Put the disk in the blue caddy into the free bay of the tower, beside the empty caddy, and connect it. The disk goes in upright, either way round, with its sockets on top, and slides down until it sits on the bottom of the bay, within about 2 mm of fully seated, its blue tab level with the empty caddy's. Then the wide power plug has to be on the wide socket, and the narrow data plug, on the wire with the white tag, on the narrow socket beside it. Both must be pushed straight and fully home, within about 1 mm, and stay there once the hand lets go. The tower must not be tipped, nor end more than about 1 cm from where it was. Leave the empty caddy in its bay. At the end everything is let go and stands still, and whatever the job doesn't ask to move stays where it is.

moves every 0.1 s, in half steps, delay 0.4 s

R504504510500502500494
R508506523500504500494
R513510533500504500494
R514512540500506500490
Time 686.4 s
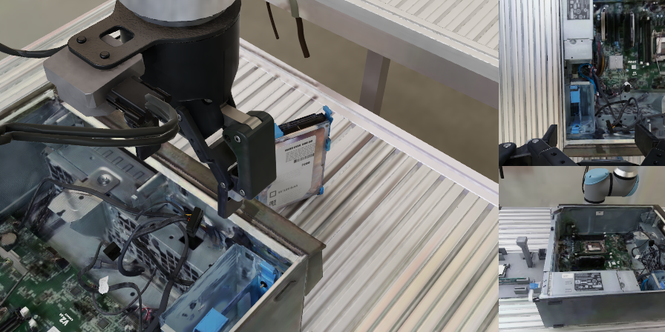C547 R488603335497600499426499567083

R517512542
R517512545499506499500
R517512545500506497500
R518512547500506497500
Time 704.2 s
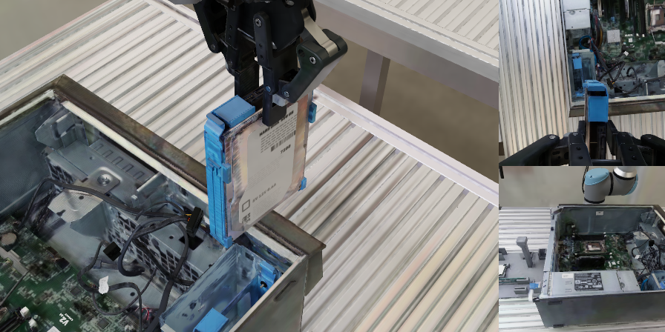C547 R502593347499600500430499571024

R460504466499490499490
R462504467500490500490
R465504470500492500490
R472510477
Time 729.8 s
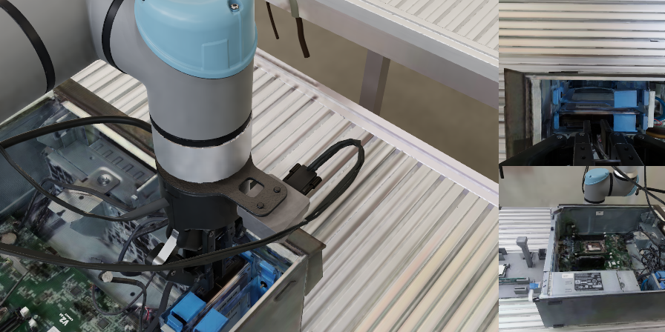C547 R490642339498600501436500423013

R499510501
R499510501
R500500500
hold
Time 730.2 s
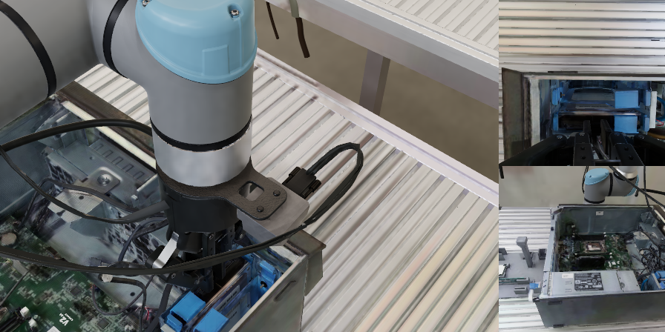C547 R490642339498600501436500423013

R499498501
hold
hold
hold
hold
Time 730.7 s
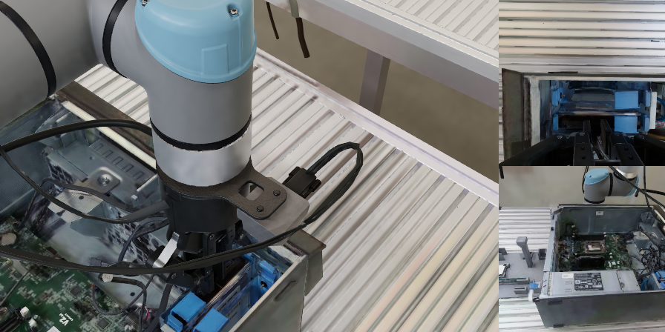C547 R490642339498600501436500423013

R500498500499500499514
R500500500499500499507
R500500500499500499507
R500500500500500500507
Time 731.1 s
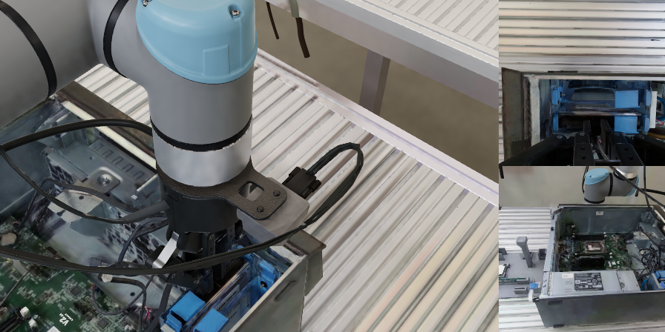C547 R490642339498600501436500423013

hold
hold
hold
hold
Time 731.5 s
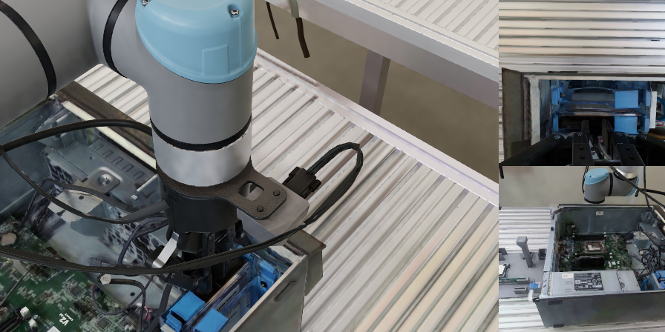C547 R490642339498600501436500423020

hold
hold
hold
hold
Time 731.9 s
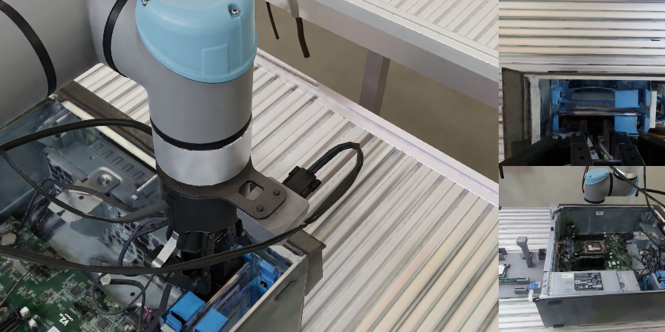C547 R490642339498600501436500423020

hold
R500462500503496497500
R500424500504494496500
R500408503514482492509
R499400504523474486509
R493412516531464483514
R486424525537460480514
R484446527531466483513
R486462525523474486510
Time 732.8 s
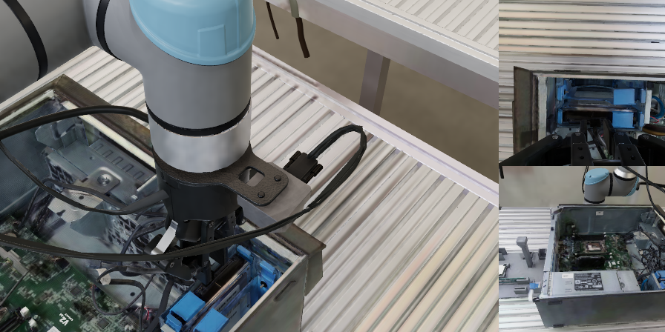C547 R490636340499600504438503421020

R489476520517482489507
R491486514511488492505
R491492511508490494500
R493494510507492496500
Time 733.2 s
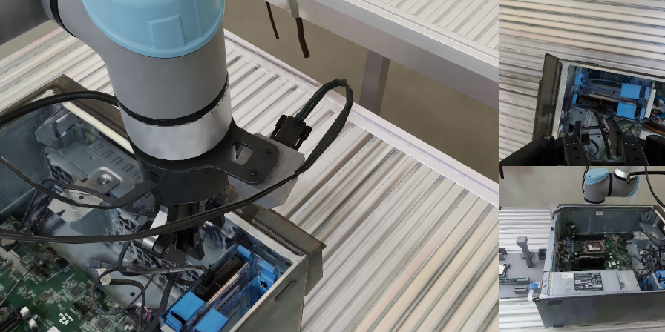C547 R489627342505598519453519414034

R493496510506494497500
R493496510506494497500
R494498508506496497500
R494498508504496499500
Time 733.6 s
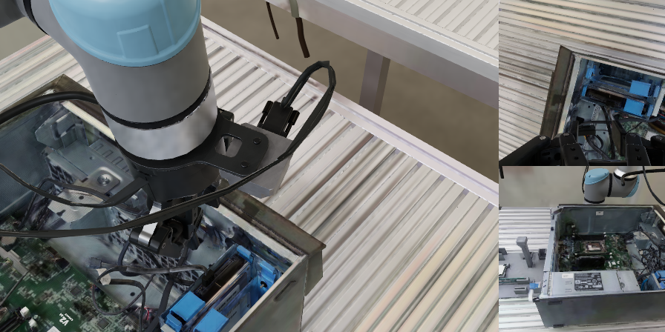C547 R488626344507597524458525413039

R493498507503496497500
R493498507503496497500
R493498507503494497500
R493496507504494496500
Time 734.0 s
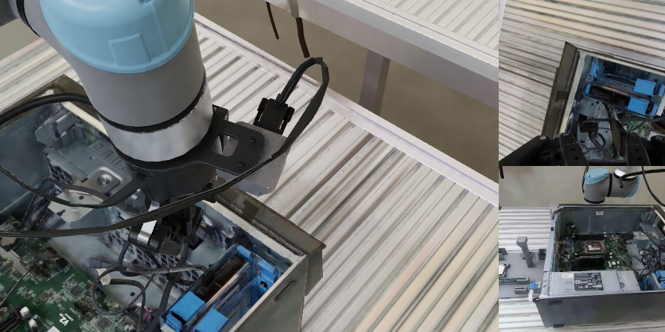C547 R488626345507596526460527412039

R494496508506494497500
R494496508506496497500
R494498506
R496498504
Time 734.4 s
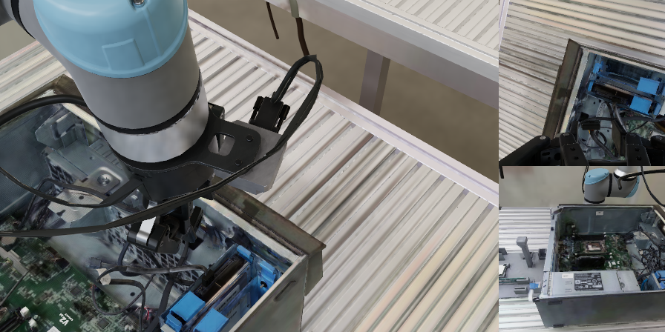C547 R487626346507596528462529412039

R496498501
hold
hold
hold
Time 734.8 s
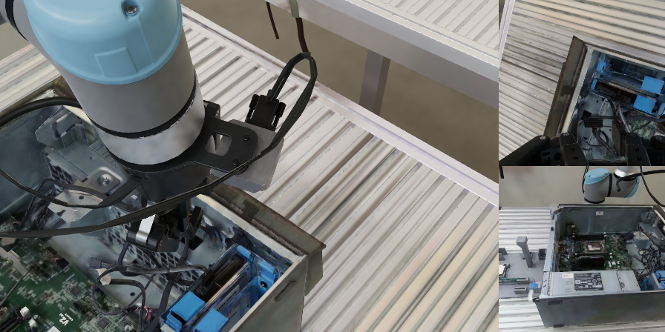C547 R487625347508595530465531412039

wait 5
R503504503
R503508503500500503500
R504512504
R504514504500500506500
R504516504500500506500
R504514504500500506500
R503512503
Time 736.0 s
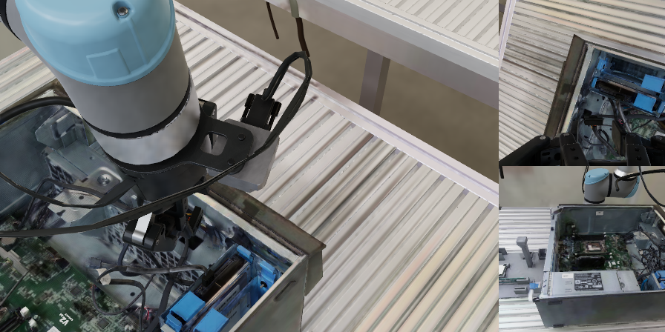C547 R486625347508595531465531412039

R503510503
R503510503
R503510503
R503510503
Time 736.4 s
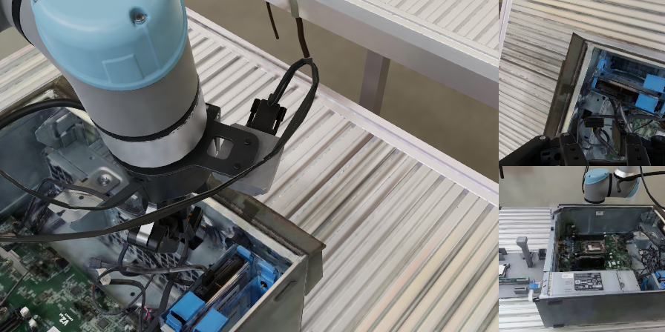C547 R487627348506595531464531412039

R503512503
R503512503500500503500
R503512503
R501512504
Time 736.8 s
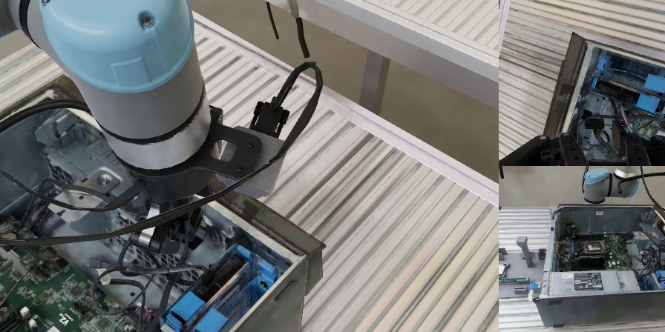C547 R487628348506595531464530412039

R501512504
R501512504
R500512503
R501510501500500500461
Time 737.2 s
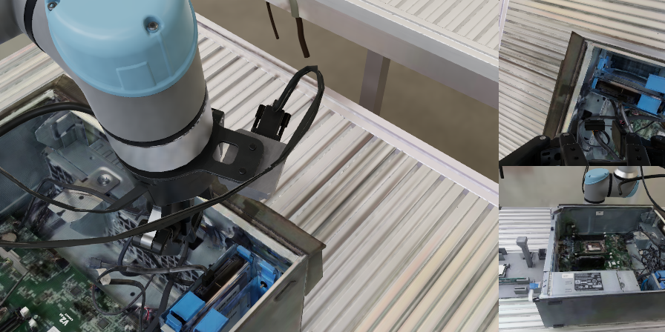C547 R487629348505595530463530412039

R501508501500500500461
R501506501500500500461
R501504501
R501504501501500501472
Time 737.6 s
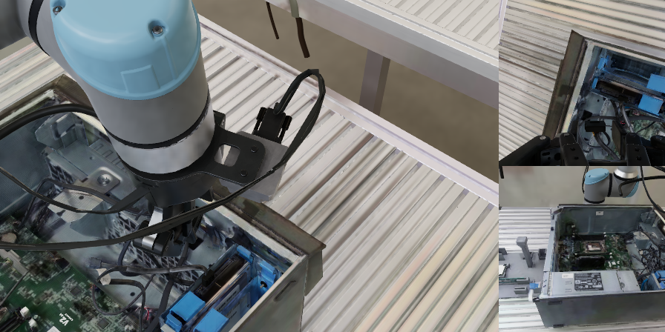C547 R487630349505595530463530412039

R501502501501500501476
R501502501501500501476
R501500501500500500476
hold
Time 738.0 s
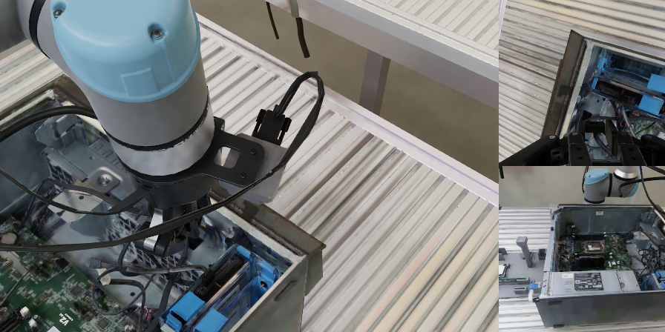C547 R487630349505595530463530412025

hold
hold
hold
hold
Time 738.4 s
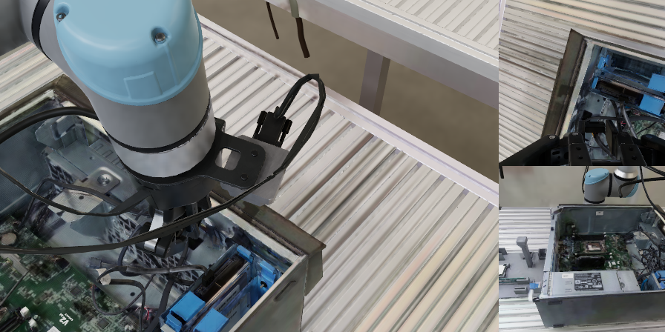C547 R487630349505595531463530412025

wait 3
R507500493492510503490
R516500487484518507490
R516502484482518507490
R520502483479522510490
R521502482477522508490
R521502482477522508490
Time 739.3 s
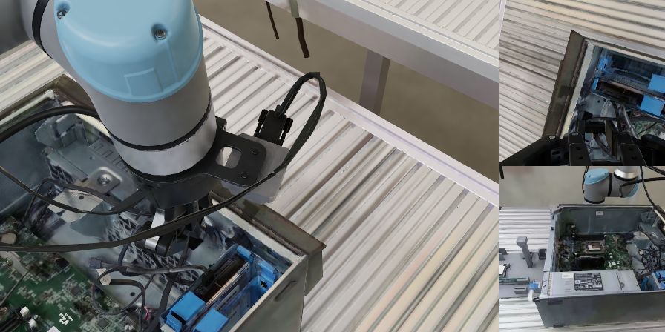C547 R488630349505596529461529412025

R521504482477522508490
R520506483477522508490
R517508483480522508490
R516508484482520507490
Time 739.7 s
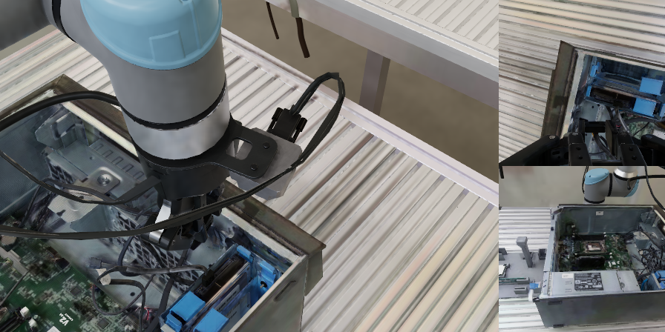C547 R490630347504598520452519414025

R513508487486516506490
R510510490490512504490
R507512493492508503490
R504514496494506503490
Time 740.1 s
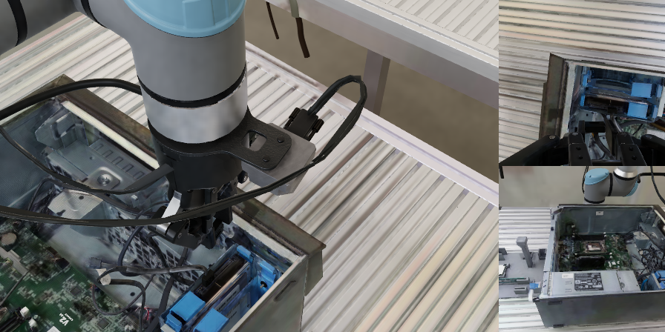C547 R492631345502599511444510418025

R503514497494504503490
R500516497494504503490
R500516497496504501490
R500516497
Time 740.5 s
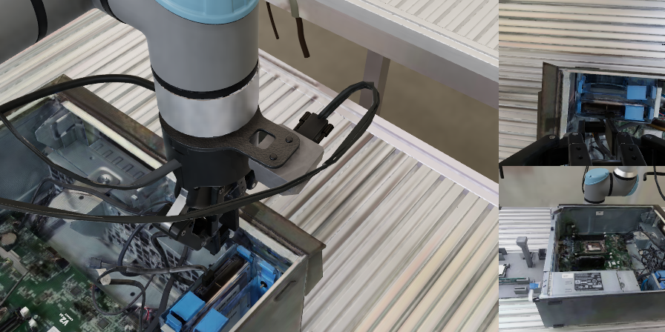C547 R493631344501600507440506420025

R500514497497504503490
R500514497
R500514497
R501514499497502503490
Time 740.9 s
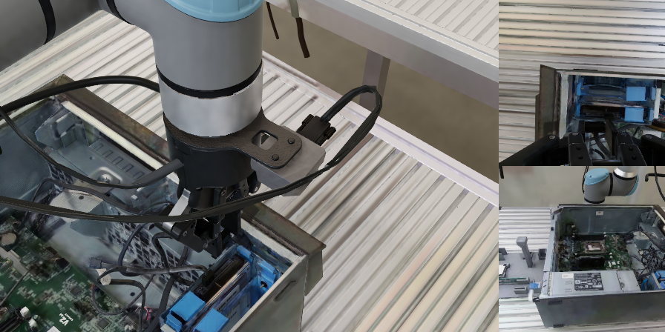C547 R493632344500600504439504421025

R501514499
R501514499497504503490
R500514497
R500514497
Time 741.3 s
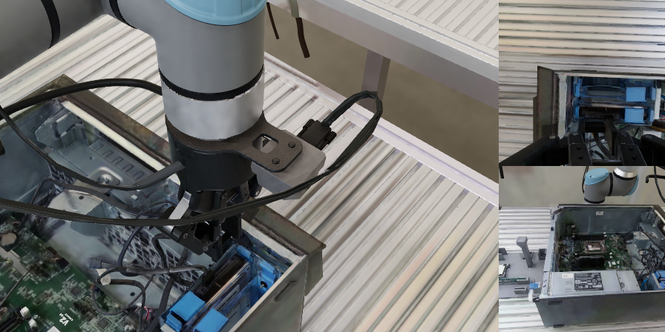C547 R493633344500600503438502422025

R500512497497504503490
R500510497
R499508499
R500508500
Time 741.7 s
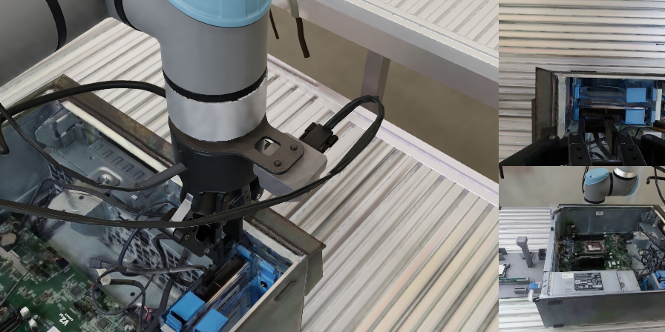C547 R494634343499600502437501422025

R500506500
R500506500
R499506499
R499506499
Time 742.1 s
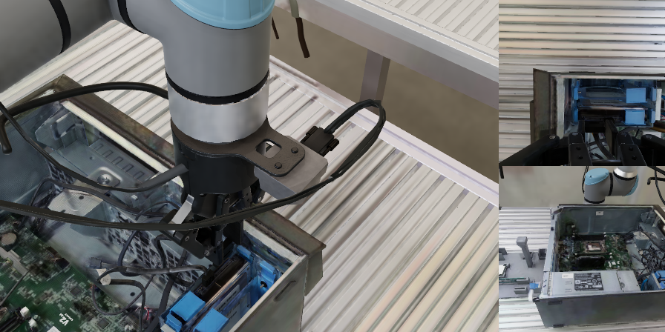C547 R494635343499600501436500423025

R499506499
R499510499
R499514499
R499514499
R499516499
R499516499
R499514499
R499514499
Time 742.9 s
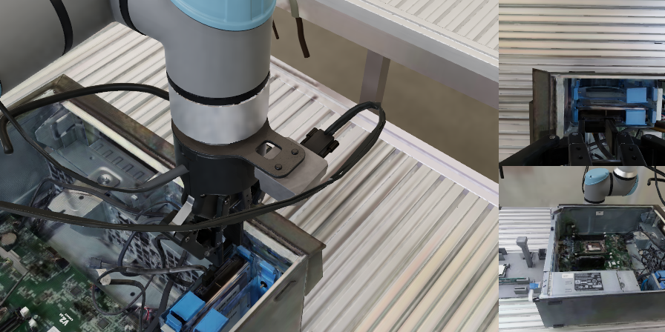C547 R494636343498600501436500423024

R499514499
R500512497
R500512497
R500512497
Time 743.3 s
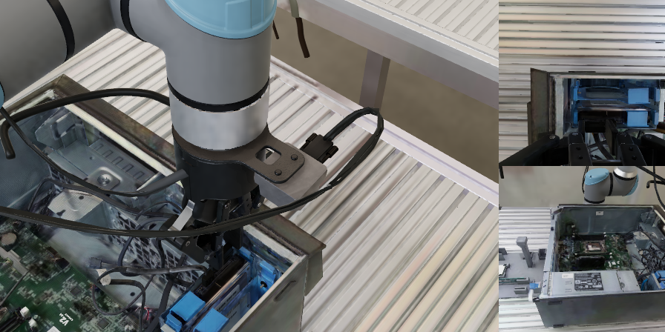C547 R494637343498600501436500423024

R499512499
R499512499
R500512500
R500510500
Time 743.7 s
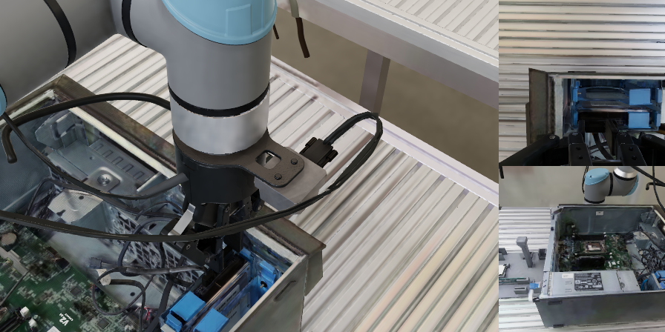C547 R494639343498600501436500423024

R500510500
R500510500
R500510500
R500512500
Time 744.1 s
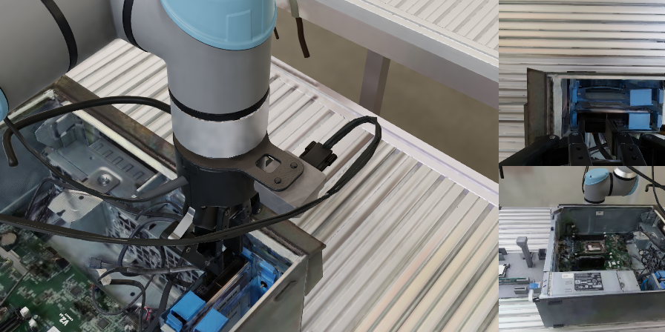C547 R494640343498600501436499423024

R500512500
R500514500
R500510500
R500508500
